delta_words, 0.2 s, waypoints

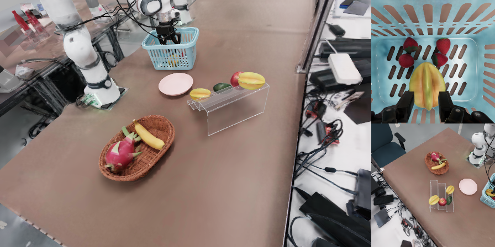R -172 603 1173, 1 100 1, 97 -1 -24, 36. Camera 706, -11 73 67, 99 15 0

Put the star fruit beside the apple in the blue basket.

R right 4 up 57 near 11 tipaway 1 cw 6
